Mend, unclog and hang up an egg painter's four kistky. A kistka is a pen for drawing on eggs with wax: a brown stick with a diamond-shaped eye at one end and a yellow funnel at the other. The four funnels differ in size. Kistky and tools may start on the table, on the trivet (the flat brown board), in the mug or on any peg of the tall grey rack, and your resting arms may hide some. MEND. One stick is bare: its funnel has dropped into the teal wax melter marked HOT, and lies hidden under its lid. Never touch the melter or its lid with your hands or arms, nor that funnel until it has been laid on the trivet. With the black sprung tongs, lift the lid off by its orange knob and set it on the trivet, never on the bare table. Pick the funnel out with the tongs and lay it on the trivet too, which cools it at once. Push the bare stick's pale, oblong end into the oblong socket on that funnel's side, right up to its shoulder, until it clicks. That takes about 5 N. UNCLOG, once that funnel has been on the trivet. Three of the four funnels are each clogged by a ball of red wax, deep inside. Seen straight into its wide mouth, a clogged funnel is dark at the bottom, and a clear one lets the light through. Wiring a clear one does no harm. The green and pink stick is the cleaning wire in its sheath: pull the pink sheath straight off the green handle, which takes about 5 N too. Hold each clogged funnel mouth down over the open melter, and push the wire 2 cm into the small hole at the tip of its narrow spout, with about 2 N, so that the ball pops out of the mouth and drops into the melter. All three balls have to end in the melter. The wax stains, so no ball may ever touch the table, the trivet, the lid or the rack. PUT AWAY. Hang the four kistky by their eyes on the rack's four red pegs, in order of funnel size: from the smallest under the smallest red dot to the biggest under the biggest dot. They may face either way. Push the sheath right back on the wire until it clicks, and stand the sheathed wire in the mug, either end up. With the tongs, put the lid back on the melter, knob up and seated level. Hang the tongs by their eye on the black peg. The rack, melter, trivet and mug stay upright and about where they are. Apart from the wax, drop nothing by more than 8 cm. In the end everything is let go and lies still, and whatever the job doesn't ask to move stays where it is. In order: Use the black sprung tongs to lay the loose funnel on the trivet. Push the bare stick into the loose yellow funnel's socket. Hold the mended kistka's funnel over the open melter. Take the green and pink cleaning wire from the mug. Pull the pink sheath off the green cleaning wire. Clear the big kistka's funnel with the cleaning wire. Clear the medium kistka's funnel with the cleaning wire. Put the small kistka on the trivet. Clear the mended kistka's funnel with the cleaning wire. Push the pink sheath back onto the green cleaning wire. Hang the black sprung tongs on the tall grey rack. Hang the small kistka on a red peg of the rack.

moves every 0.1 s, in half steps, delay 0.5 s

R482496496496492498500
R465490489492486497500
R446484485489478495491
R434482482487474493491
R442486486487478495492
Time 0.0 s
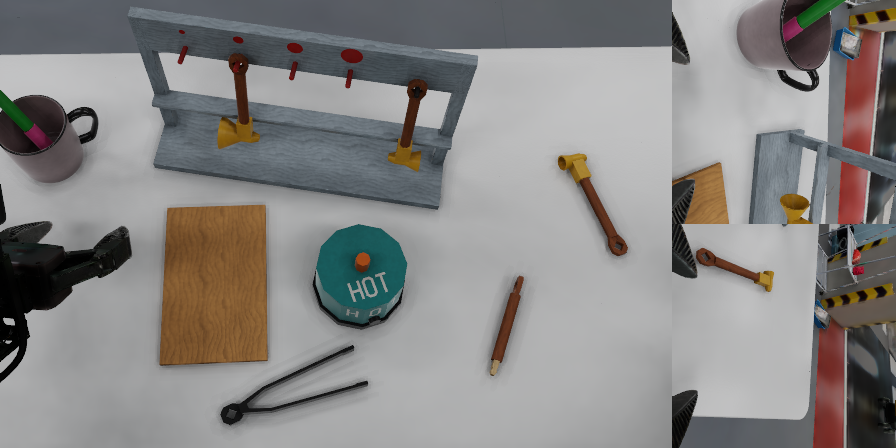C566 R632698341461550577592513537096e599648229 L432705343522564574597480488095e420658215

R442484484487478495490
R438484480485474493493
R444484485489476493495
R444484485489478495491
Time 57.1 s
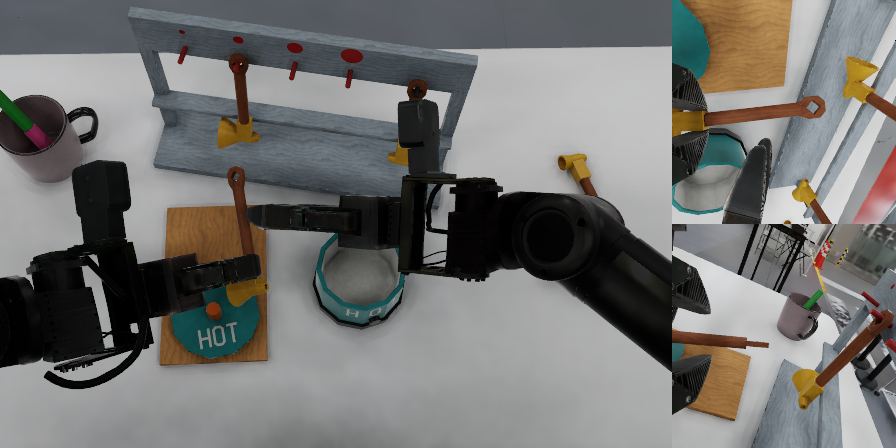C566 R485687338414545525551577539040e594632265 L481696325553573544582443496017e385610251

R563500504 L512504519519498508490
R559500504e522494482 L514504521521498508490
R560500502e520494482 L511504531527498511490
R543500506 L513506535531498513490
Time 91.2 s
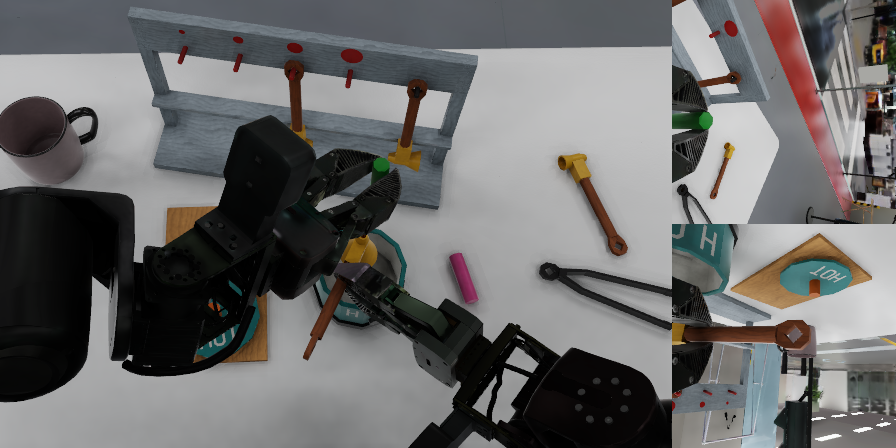C566 R506686321424523561480403512013e614611261 L516647331562542566574497433014e396620259

R504500498 L498514498
L498506498
hold
hold
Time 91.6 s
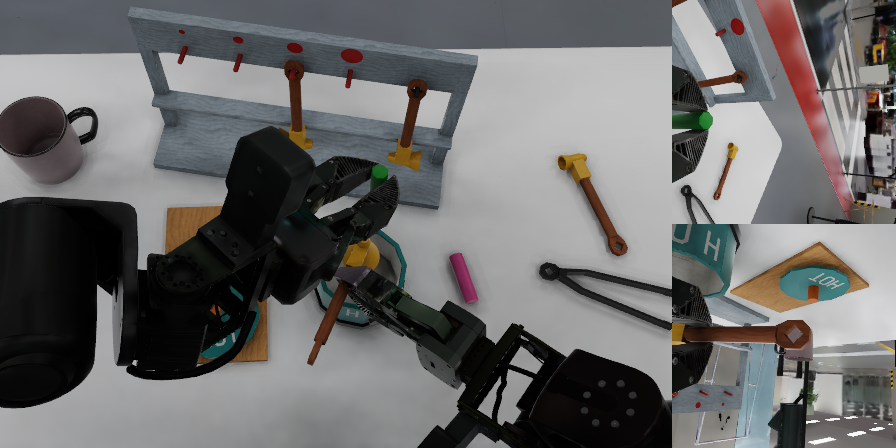C566 R506686320423525559477403510013e614610260 L516650331562542566574497433014e396621259

hold
hold
hold
hold
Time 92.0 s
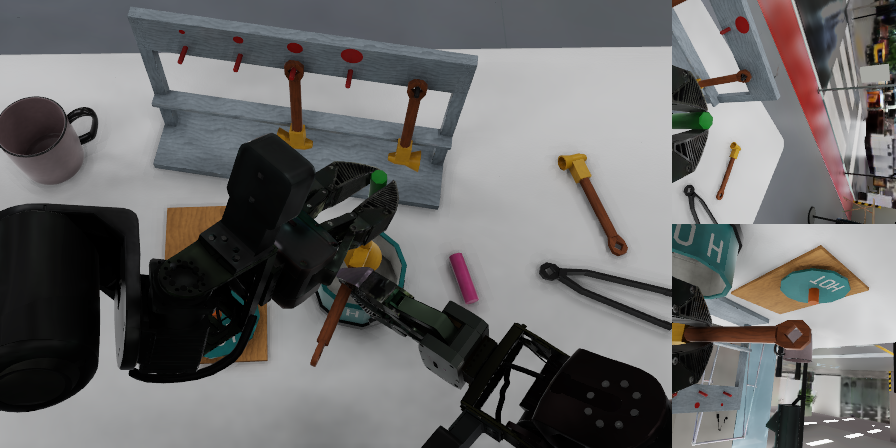C566 R507686320423525559477403510013e614610260 L516651331562543566574496433014e396622258

hold
L500504500
L500506498
L498512498500500504490
L498516498
L500512498
L500510500
L500514500
L500512500498500502490
L502514498
L502512500
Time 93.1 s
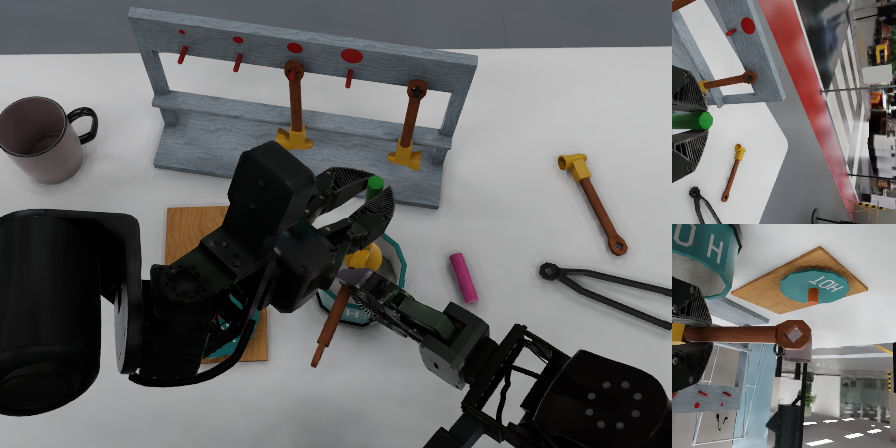C566 R507686320423525559477403510013e615610260 L515653330561544566574498433014e396622258

L500510502
L502514500
L502516500
L500514500
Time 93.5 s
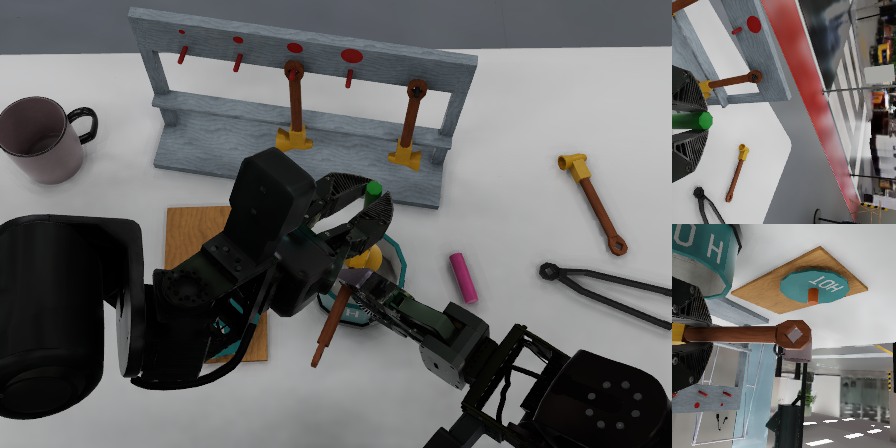C566 R507686320423525559477403510013e615610260 L515656330560545566575498433014e396623257

L500514500
L502516500
L500516500
L500514500
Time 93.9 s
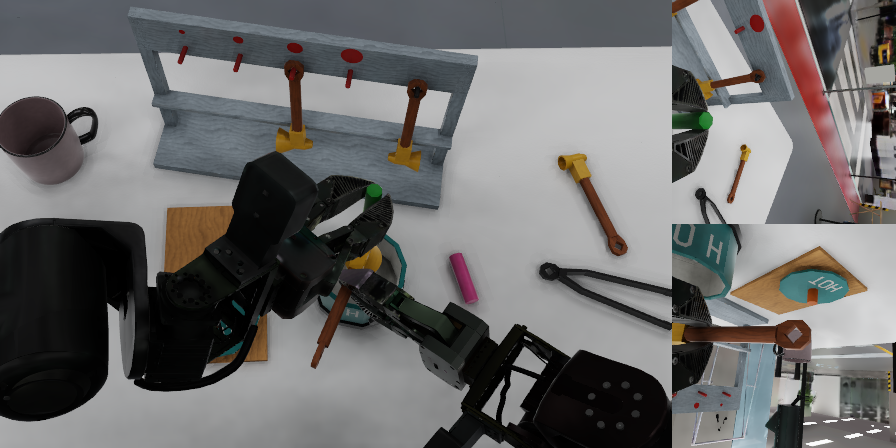C566 R507686320423525559477403510013e615610260 L515658330560544566575498433014e397624257

L502512500
L502510500
L502504500
hold
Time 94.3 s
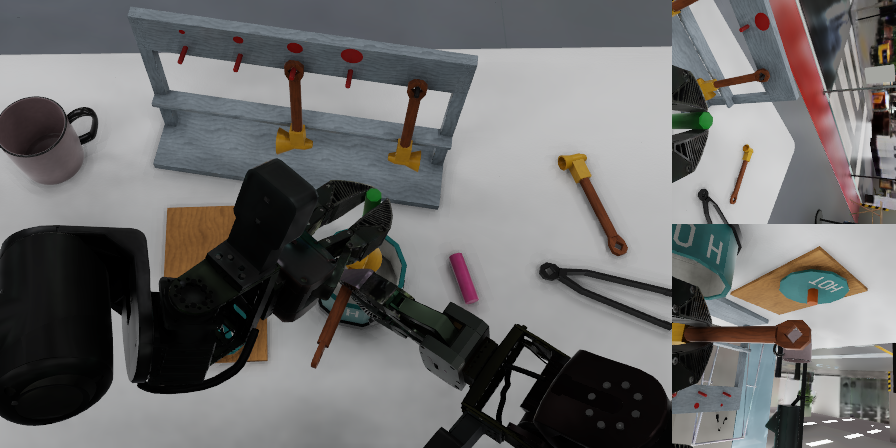C566 R507686320423525559476403510013e615610260 L515660330560545566575498433014e397625257

hold
hold
L502494500
L500490500
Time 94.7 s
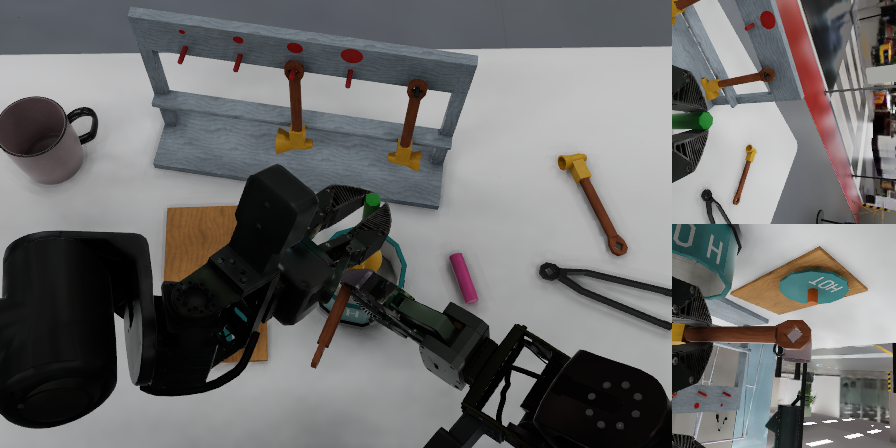C566 R507686320423525559476403510013e615610260 L515662330560545566575498433014e397625256

L500476502
L500464502
L500458502
L500458502
L500462502
L498466504
R499498506496504504490 L482478504
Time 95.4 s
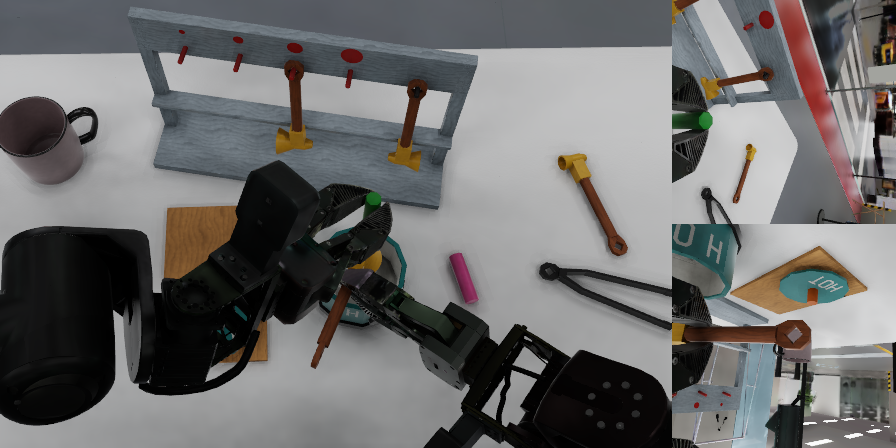C566 R507686320423525559477403510013e615610260 L515658330560545566575498433014e397624257

R499496512493510511490 L466488503
R498492516490514517490 L444496501
R496492518486516519490 L432498499
R496492517488512517490 L436498500
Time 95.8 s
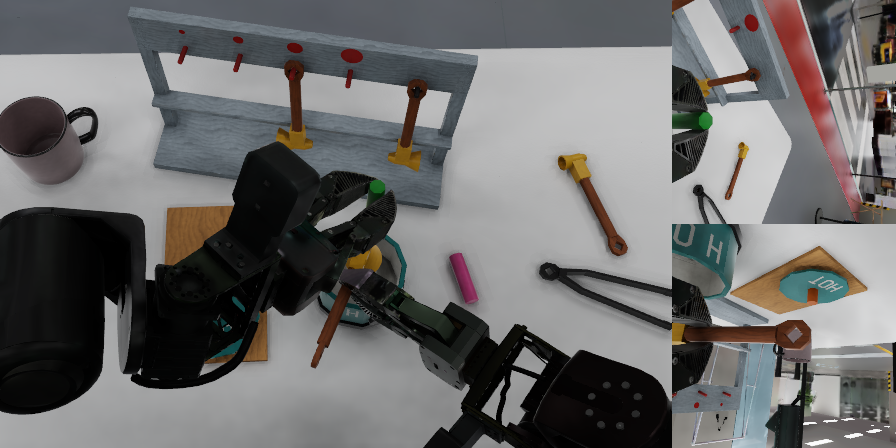C566 R507686320423525559477403510013e614610260 L516652330561545566574497433014e395621258

R494492517488512519490 L438498500
R496492520486516521490 L432498499e459478446
R494492519488514517490 L434500500e465480447
R494492521486516521490 L438498500
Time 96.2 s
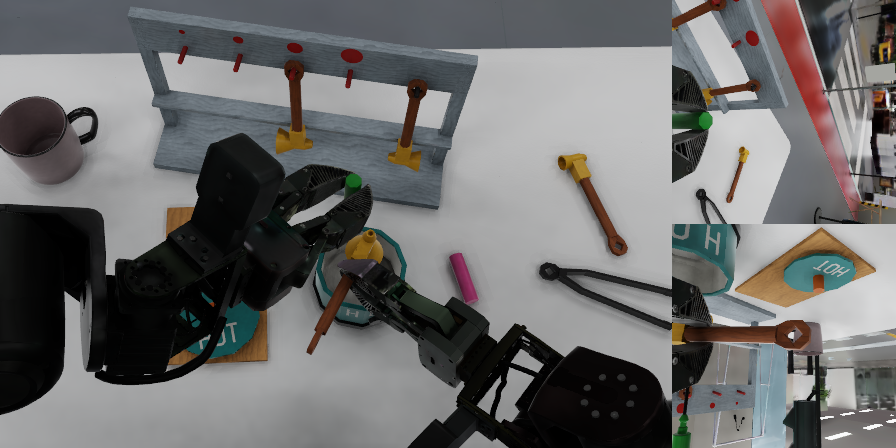C566 R507684324427521565489403520013e614612260 L504651330561545566574498433014e389617252

R494488525484520526490 L436496500
R495490527483520528490 L456498502
R495488527483520528490 L484500502
R497494528481522528490
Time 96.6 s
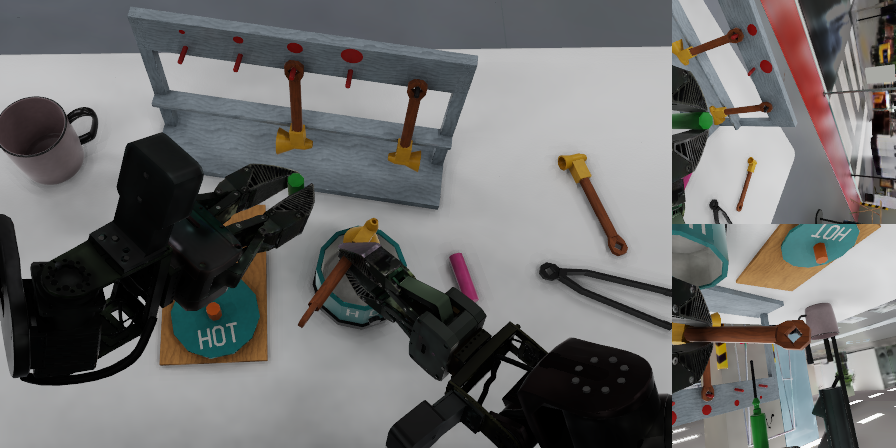C566 R507682328432518571505405529013e612615260 L492651329561545566574498433014e381612243

R495496527481522528490e485532493
R495500529480522526490e483534492
R497502528480524526490
R495500529481524528490
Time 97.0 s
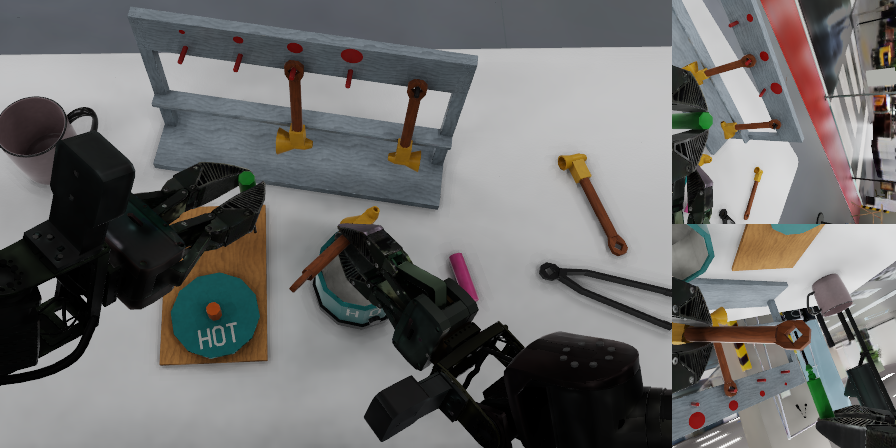C566 R507681333439515578525411537013e611618260 L485651330560545566575498433014e377608237

R495500527481522528490
R497502528480522526490
R497502528480524526490
R495502529483524528490
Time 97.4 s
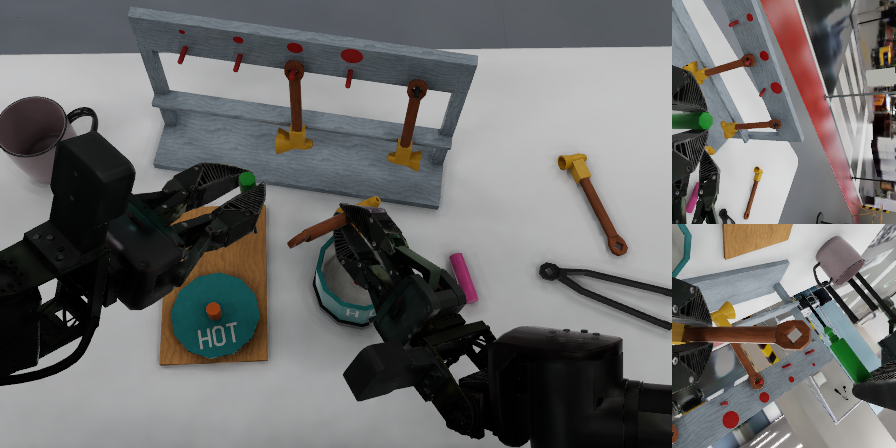C566 R507681339450516585548423543013e608623259 L485651330560545566575498433014e377608237

R495504527483522528490
R497510528480522526490
R497510528481524528490
R497512528481524528490e469534493
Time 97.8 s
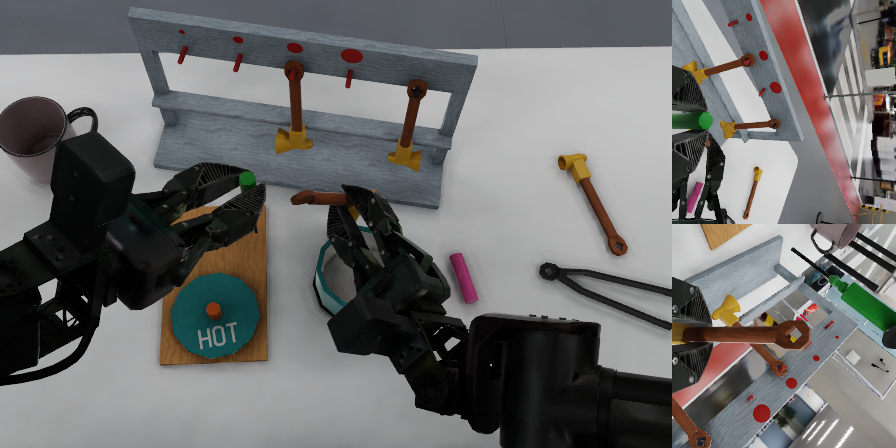C566 R506681346463521590570443542013e603629259 L485651330560545566574498433014e377608237

R497518528481522528490
R499520528481522528490
R499518528482522526490
R498510518490514517490
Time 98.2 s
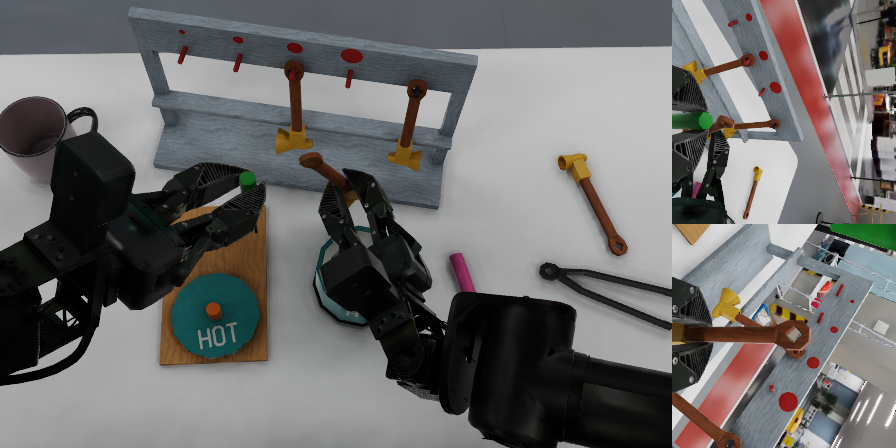C566 R506683351473527592586464536013e598634260 L485651330560545566574498433014e377608237

R497508514491512515490
R499512514489512515490
R497510514489512515490
R499508512491510511490
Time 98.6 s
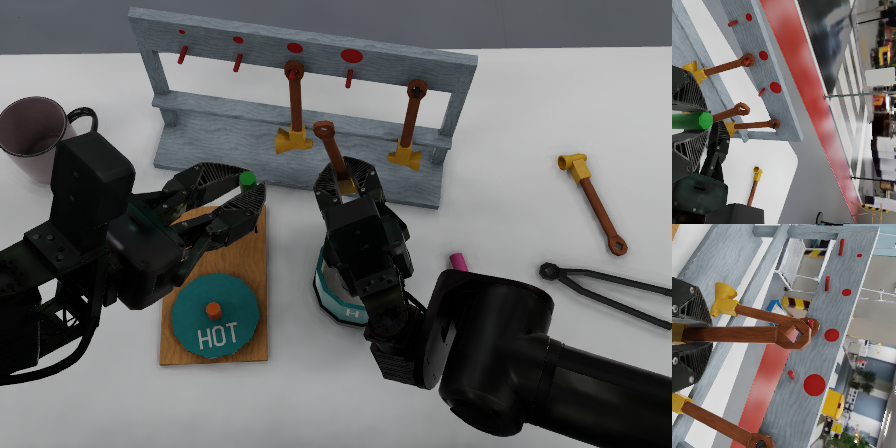C566 R506686356481535592595482527013e593638259 L485651330560545566574498433014e377608237

R499506510493510511490
R499506512491510513490
R497510512491510513490
R499506510495508509490
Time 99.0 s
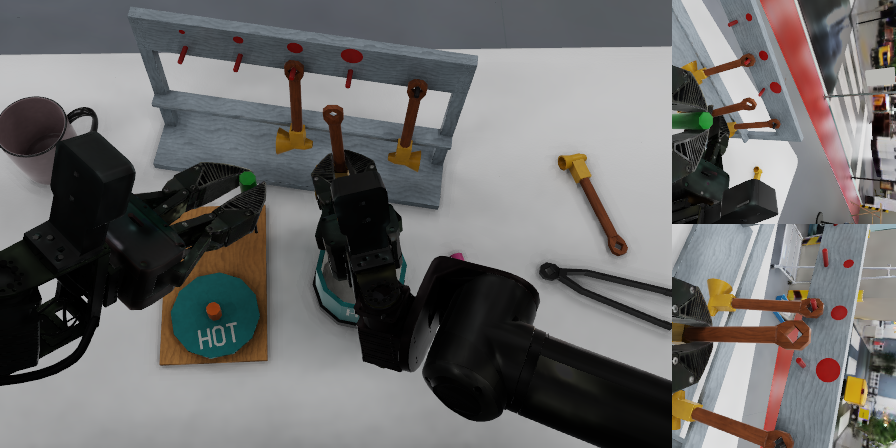C566 R506688360485539591598494519013e589640259 L485651330560545566574498433014e377608237

R498504502496504504490
hold
hold
hold
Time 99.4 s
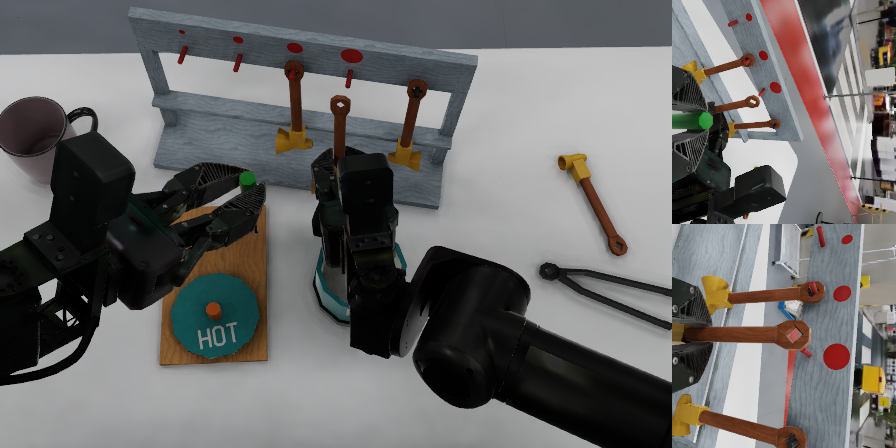C566 R506689362487543589599502513013e586641260 L485651330560545566574498433014e377608237

hold
R498502502
R501502506
R503502510
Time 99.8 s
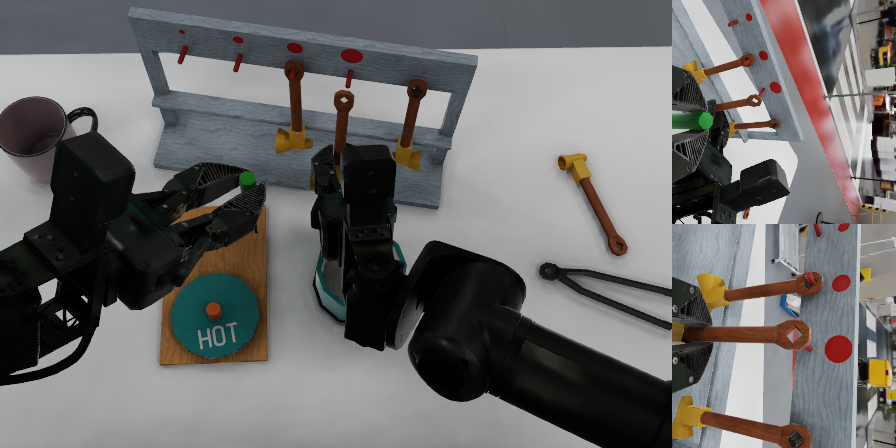C566 R506690363488544589599504511013e585642260 L485651330560545566574498433014e377608237

R503500514
R503498514
R501498514
R502500516
R501500514
R501500514
R499500514
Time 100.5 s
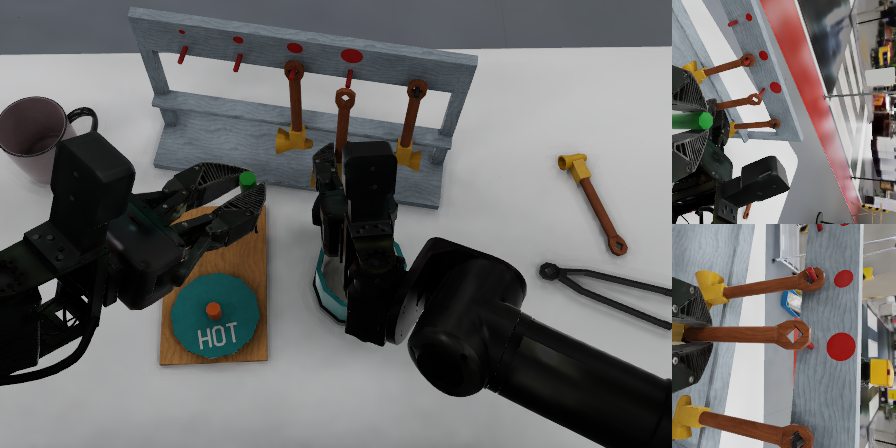C566 R507691365488544589599504511013e585642260 L485651330560545566574498433014e377608237

R501498514
R501498514
R502500516
R501500514
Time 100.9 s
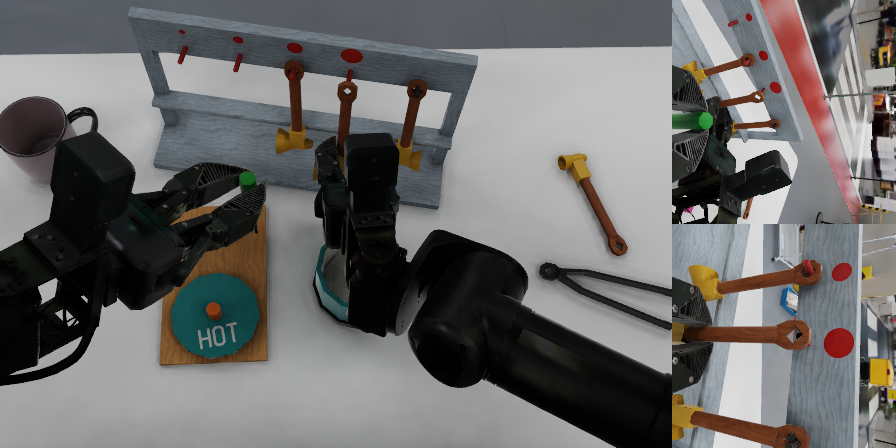C566 R507691367488544589599504511013e584642261 L485651330560545566574498433014e377608237

R501500514
R502500516
R501498510
R500498504
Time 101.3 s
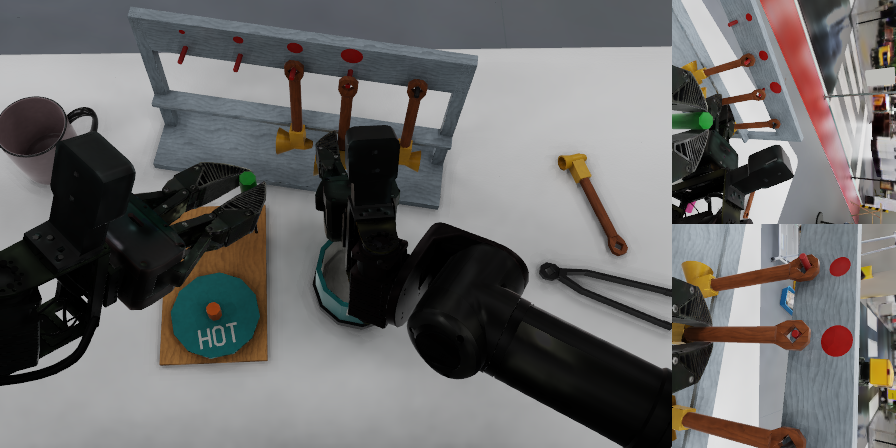C566 R507692369488544589599504511013e583641262 L485651330560545566574498433014e377608237

hold
hold
hold
hold
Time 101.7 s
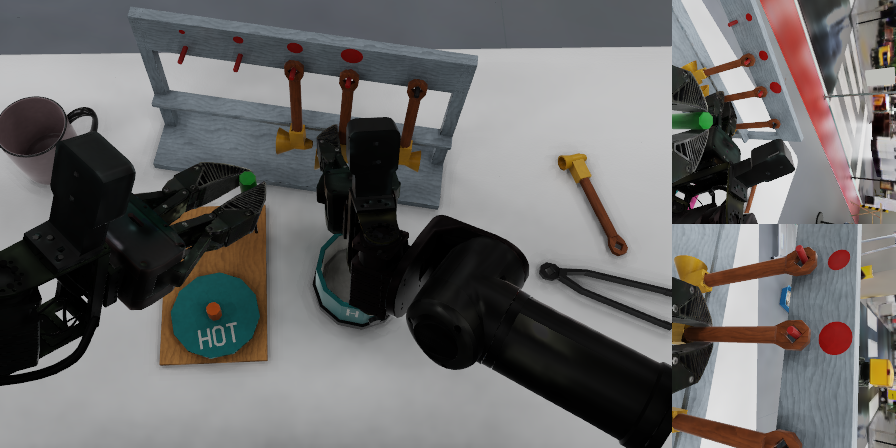C566 R508692371488544589599504511013e582641263 L485651330560545566574498433014e377608237

hold
R498498502502500500519
R498498502502500500519
R500500500500500500516
R500502498500500500507
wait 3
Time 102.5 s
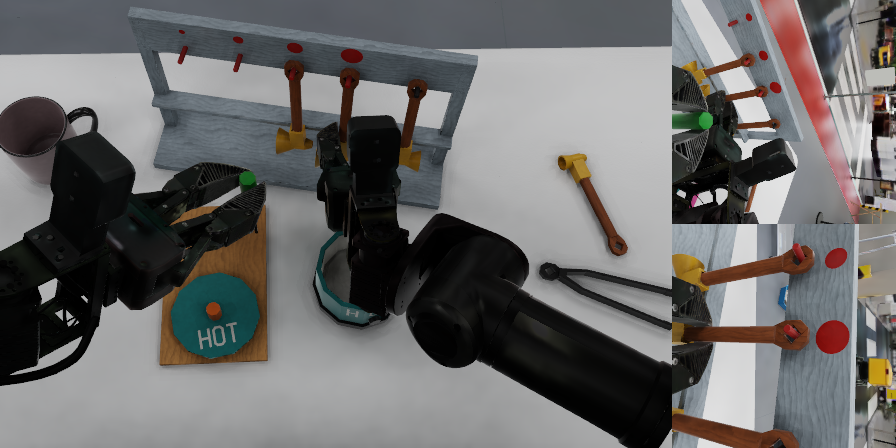C566 R507691372488544589599504511024e582641263 L485651330560545566574498433014e377608237

hold
R503494488
R504488476
R512482461
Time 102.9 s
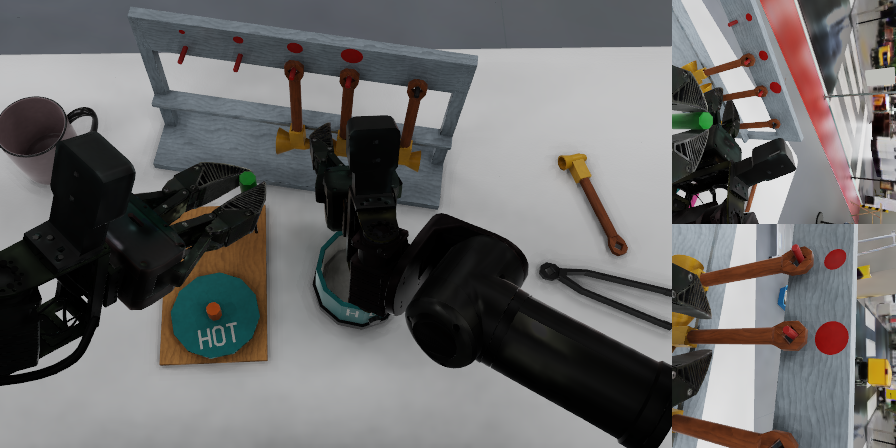C566 R507691372488544589599504511031e583641262 L485651330560545566574498433014e377608237

R521480448498502500500
R542486460498510498500
R550492477498514498500
R551496489500516498500
R534496495500510498500
R526500497500508498507
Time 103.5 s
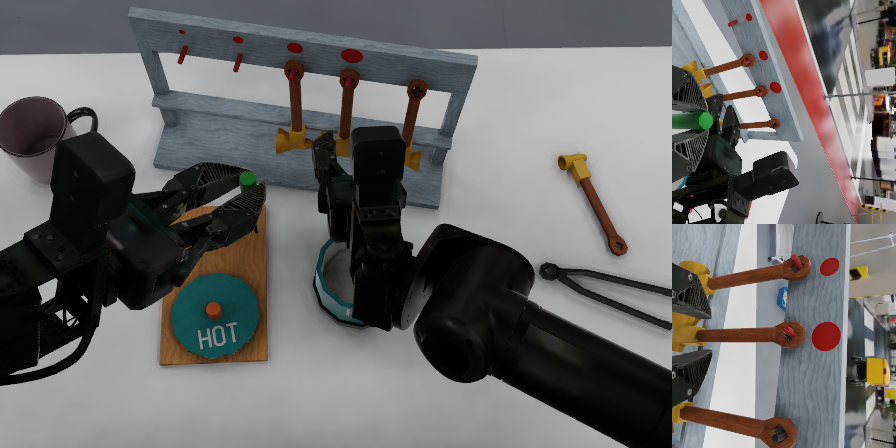C566 R510688365489544589599504510031e586641260 L485651330560545566574498433014e377608237

R528498499500508498507e503506488
R526500499500508500505
R522500500498506500500
R520500500498506498500
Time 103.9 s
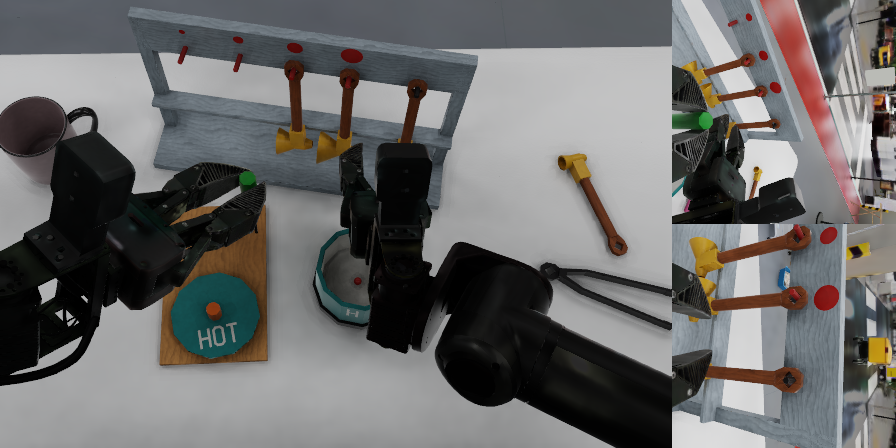C566 R519687361498544590600502500031e591641257 L485651330560545566574498433014e377608237

R518498500
R516498500500504500500
R518500500500506500500
R514500501
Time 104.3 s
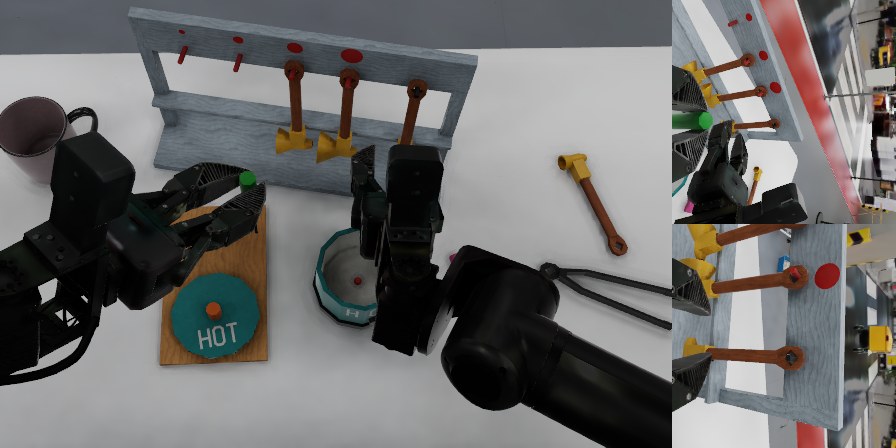C566 R523687361503545589600502496037e592641256 L485651330560545566574498433014e377608237

R508500501
R504498502
hold
hold
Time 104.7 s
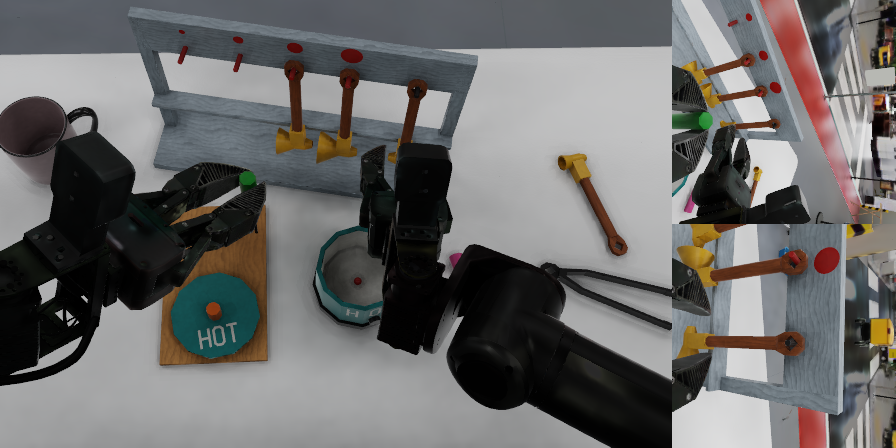C566 R526687361506545589600501493037e592641255 L485651330560545566574498433014e377608237

R503506514498500500500
R505516526494500501500
R506518538
R502516542496500500500
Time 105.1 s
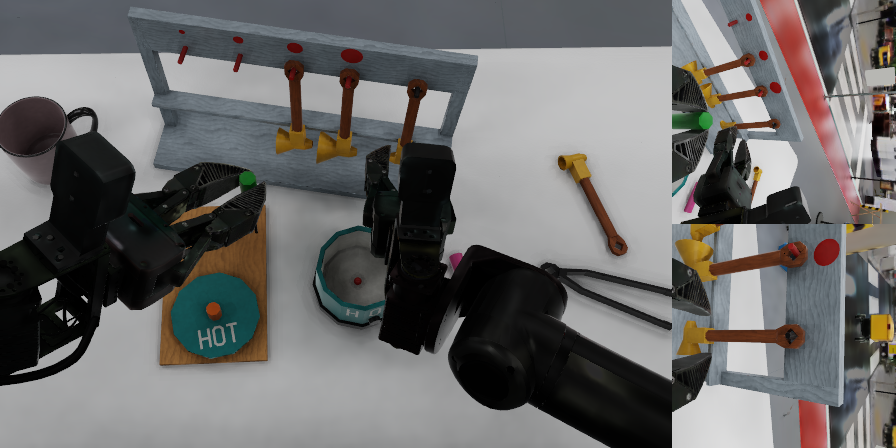C566 R527687361506545589600501492037e592641255 L485651330560545566574498433014e377608237

R501516534
R501510528
R500504516502500500464
R501498508502500500464
R498498502500500500473
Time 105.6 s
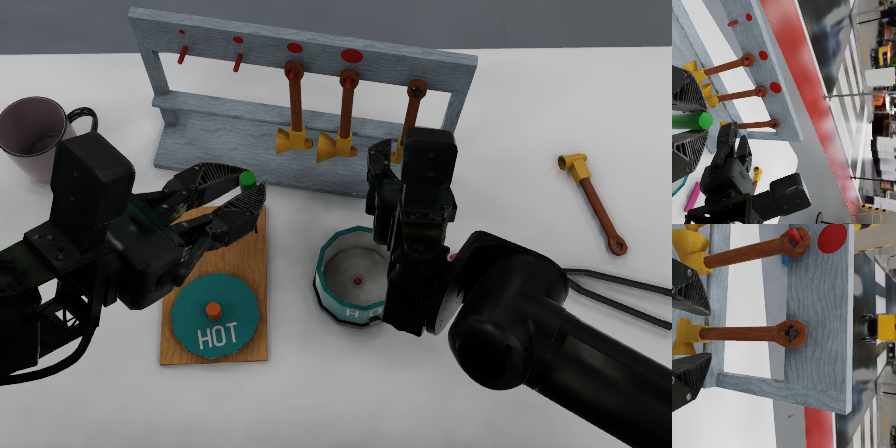C566 R528691367506549587600501493037e590641257 L485651330560545566574498433014e377608237

R498500500500500500489
R498498500500500500489
R498500500500500500489
R497496492
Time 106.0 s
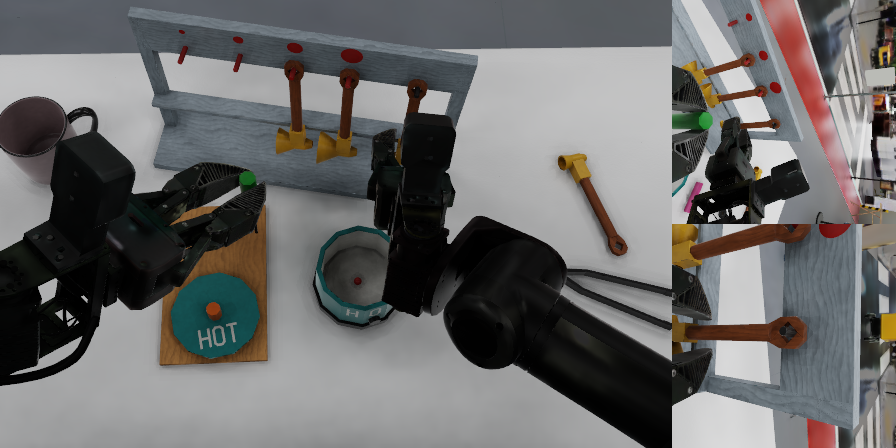C566 R528692370506548587600501493013e588641259 L485651330560545566574498433014e377608237

R496492482
R495492468
R496496458
R494492462499496514490
R493488469499494526490
R499486474497496532490e536506456
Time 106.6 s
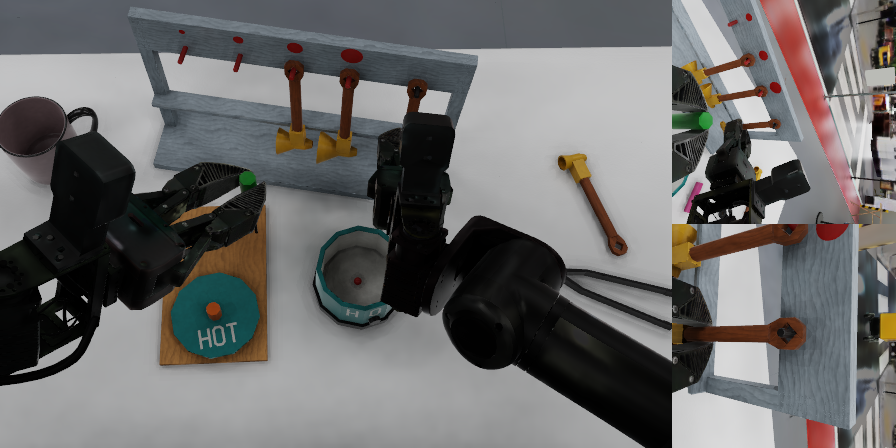C566 R527691369506548587600501492013e589641258 L485651330560545566574498433014e377608237

R496484476498494536490e534506453
R498484476498494538490
R502484476500496536490
R499484474500496536490
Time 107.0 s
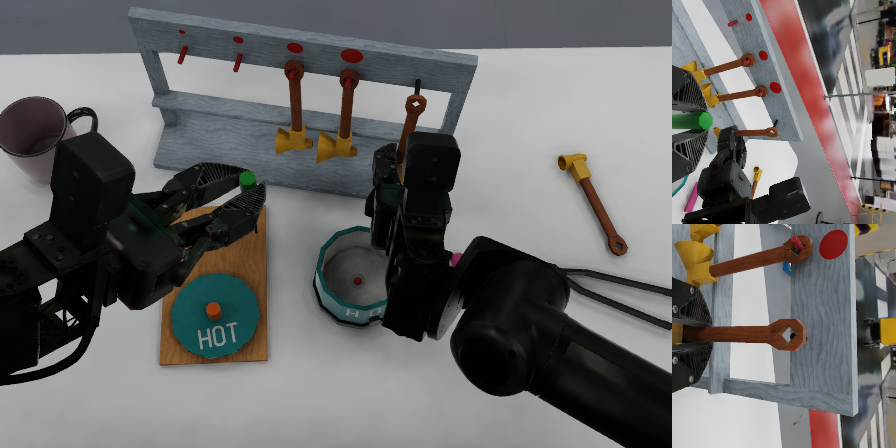C566 R525689362498549587599513495013e594641253 L485651330560545566574498433014e377608237

R497488474498494536490
R499492474498494536490
R501494474498494536490
R501502472498494536490
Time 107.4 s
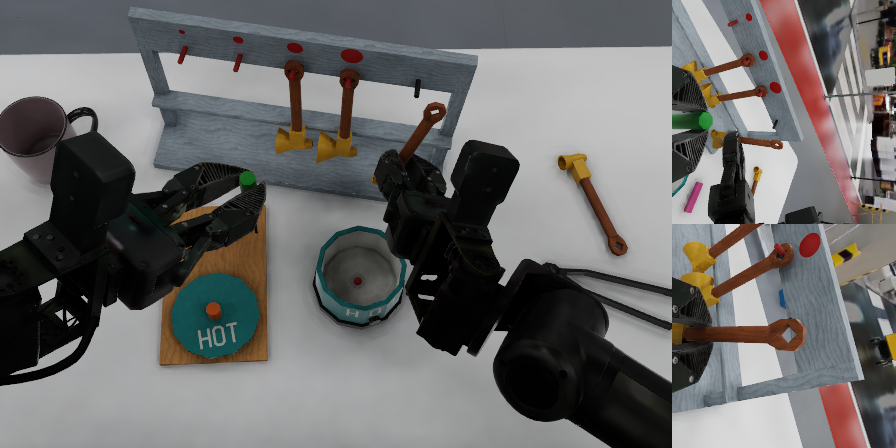C566 R524685357480547586592540499013e601641245 L485651330560545566574498433014e377608237

R501502474498494536490
R501504472497494534490
R503504474497494534490
R503506474498494536490
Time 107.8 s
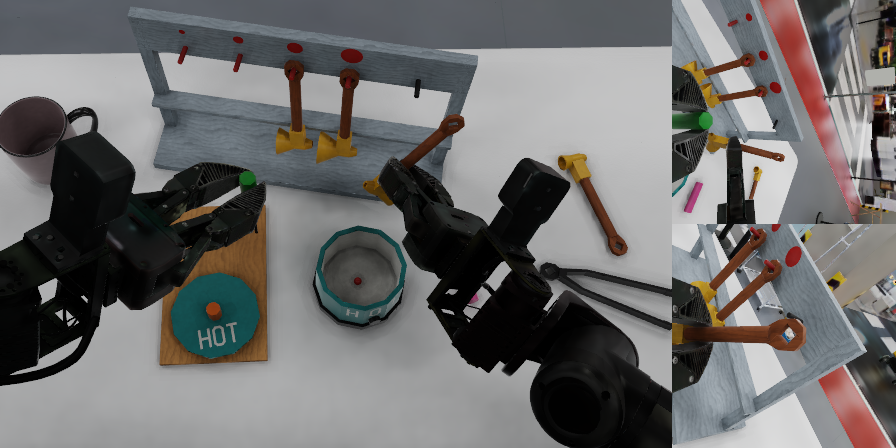C566 R522683352464540584577563503013e606641238 L485651330560545566574498433014e377608237

R503506474498494536490e503508466
R503510474497494534490e497510468
R502510476498496536490
R500512476498496536490 L524500500
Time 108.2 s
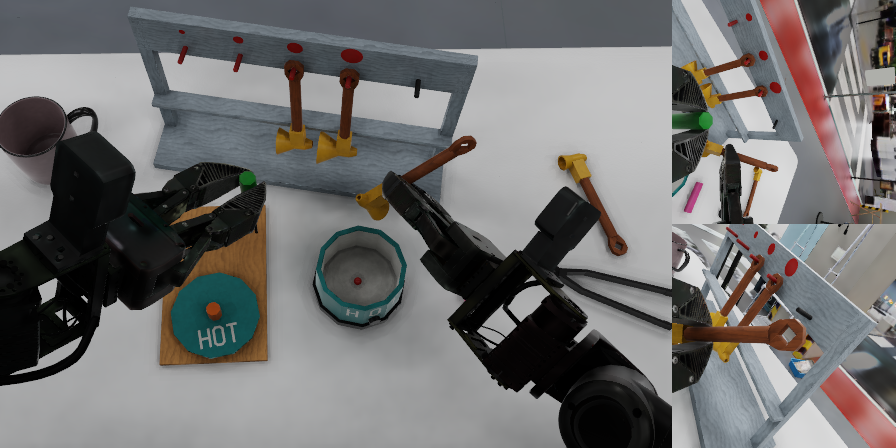C566 R521682347450529581557582506013e608640231 L485651330560545566574498433014e377608237

R497512474496494537490 L548500501
R500512478497494530490 L570498499
R500508484498496522490 L570498501
R501508486498498518490 L566500500
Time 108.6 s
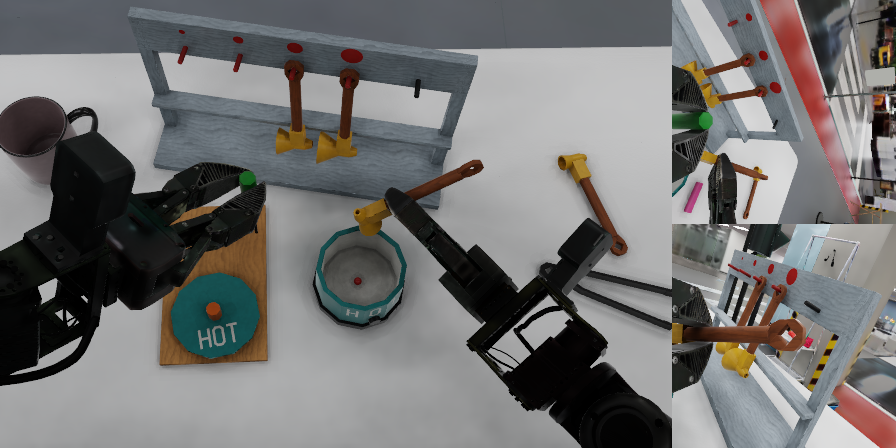C566 R521682342441517579537593508013e609641227 L485651330560545566574498433014e378610239

R499504488500498516490 L554500501502502502490
R499506492499498514490 L544500502
R499504494499498510490 L536498502
R499502494499500508490 L528500501
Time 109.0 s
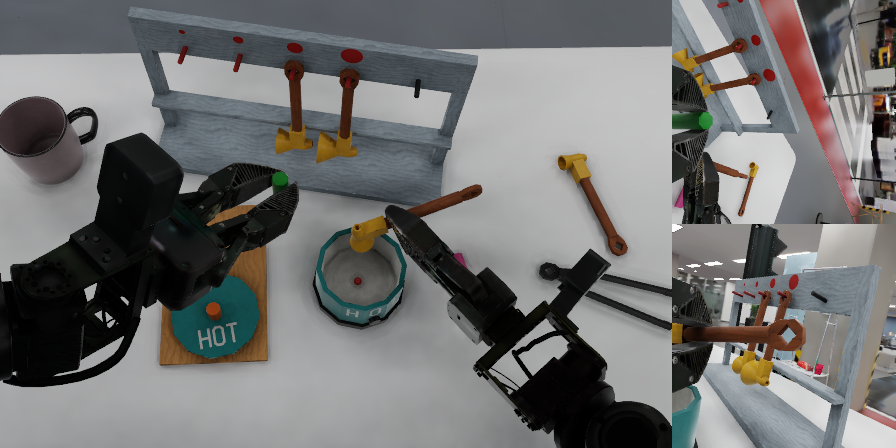C566 R520684338435504576515599507013e607643225 L496651330560545566575498434014e383614245

R499500494501500508490 L524502500e521520512
R497502494499498506490 L518502500e519518510
R500504496498498504490 L516498502
R500502496500500504490 L514500503
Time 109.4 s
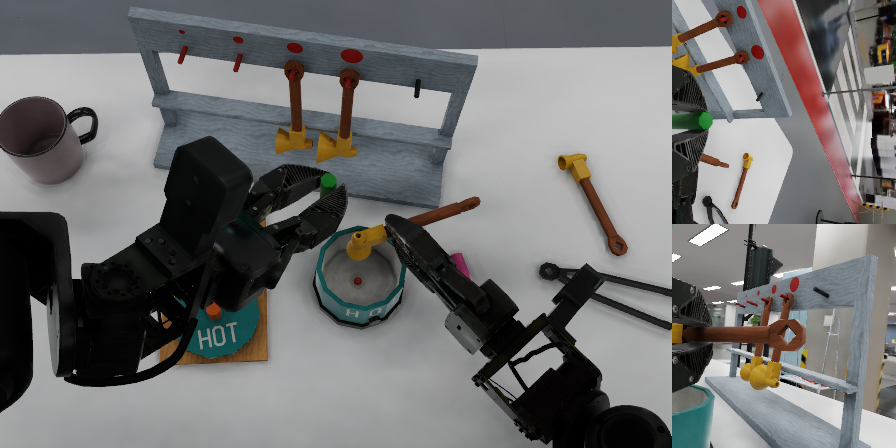C566 R520685336434498575505600507013e606644224 L506651330560544566574500433014e389620251

R500502496501500506490 L516500502
R498502496 L514500503
L508500501
hold
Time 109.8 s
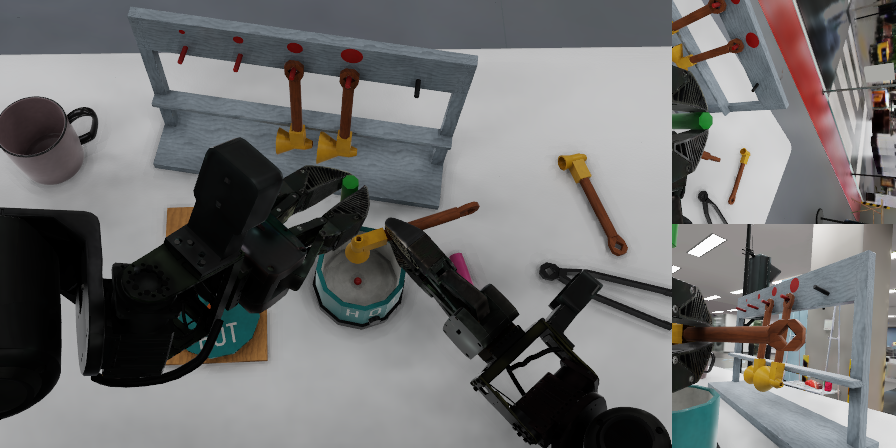C566 R520685335434495575500600507013e605645224 L510651330560545566574499433014e393622254

hold
hold
L502504500
L504506500
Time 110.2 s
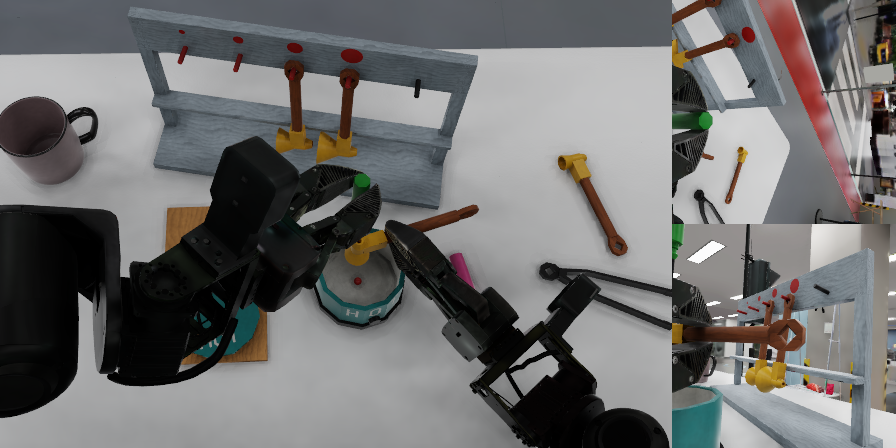C566 R520685335434494575498600507013e605645224 L512651330560544566574499433014e395623255

L504510500
L504514500
L504512498
L506512495
L506512497
L504512498
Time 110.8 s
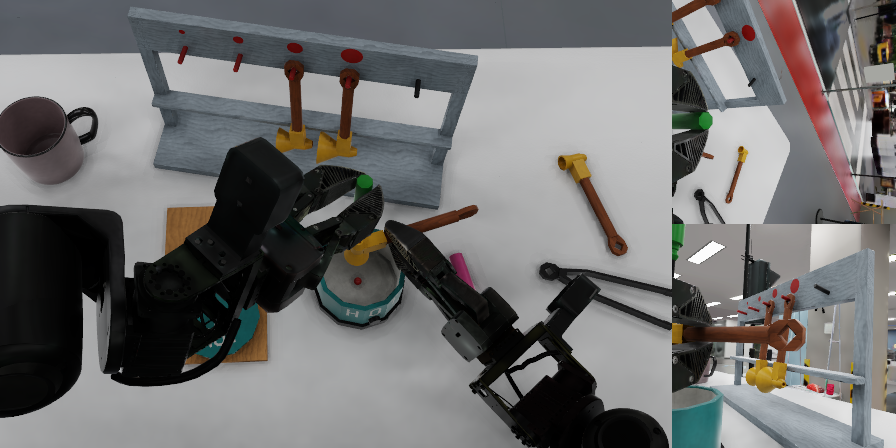C566 R520685335434494575498600507013e605645224 L512652330560544566574500433014e395624256

L502512498
L502514498
L502514498
L500514498
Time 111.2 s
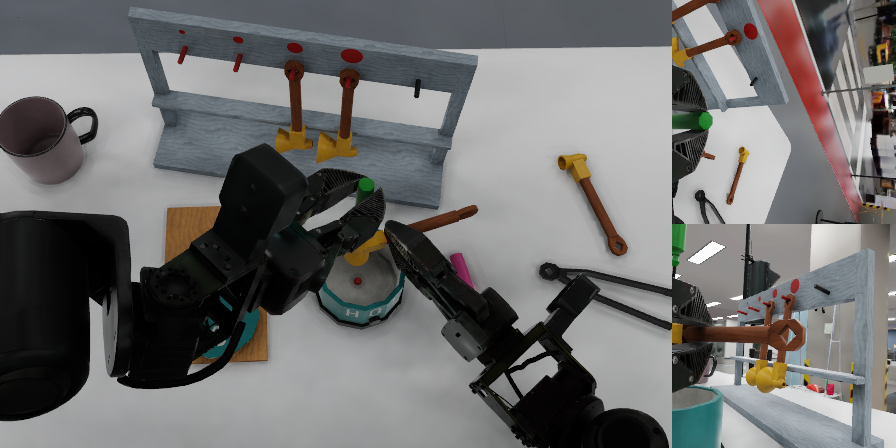C566 R519685335434494575498600507013e605645224 L513654330560544567574500433014e396625255

L500514500
L500512498
L500514498
L500514500
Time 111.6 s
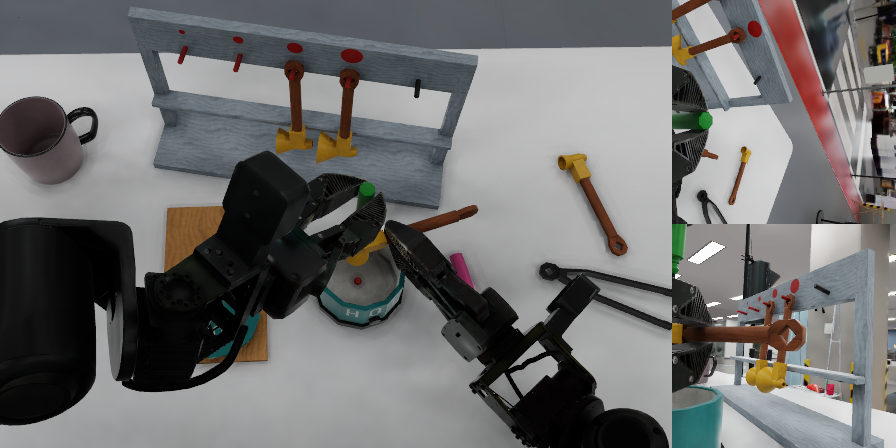C566 R519685335434494575498600507013e605645224 L513656330560544566574500433014e396626255

L500514498
L500514498
L500516498
L500516498
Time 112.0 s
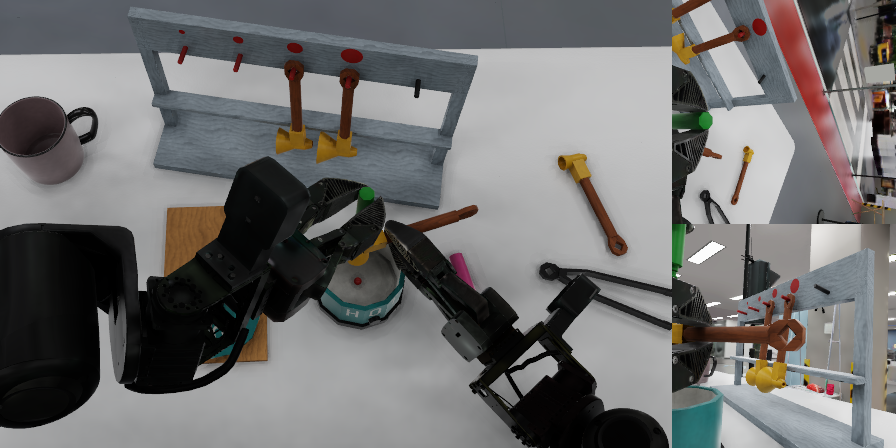C566 R520685335434494575498600507013e605645224 L513657330560544566574500433014e396626254

L500514500
L502512500
L500510498
L500504498
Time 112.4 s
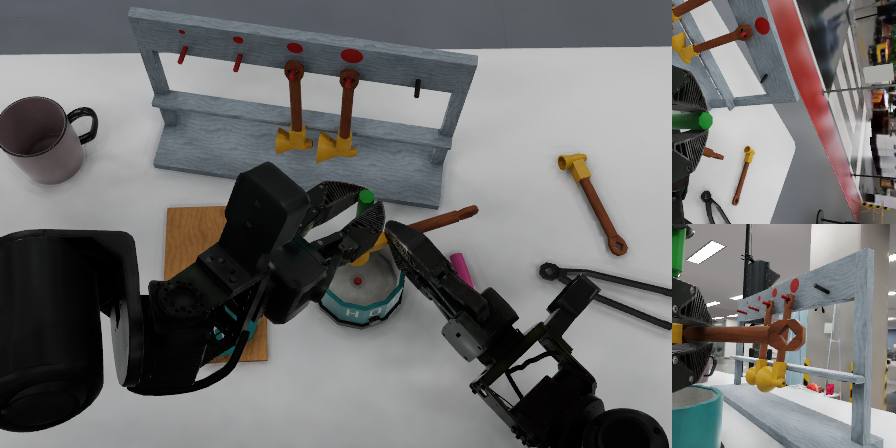C566 R520685335434494575498600507013e605645224 L513660330560544566574500433014e396627254

hold
hold
hold
hold
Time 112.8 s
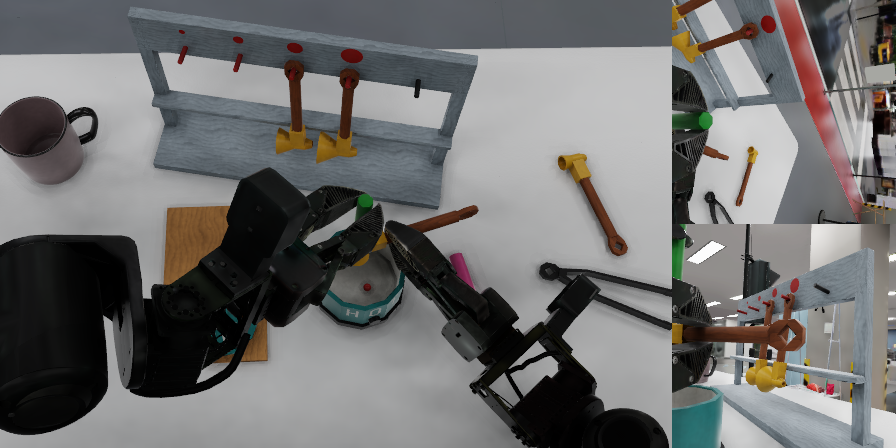C566 R520685335434494575498600507013e605645224 L513662330560544566574500433014e396628253

hold
hold
hold
hold
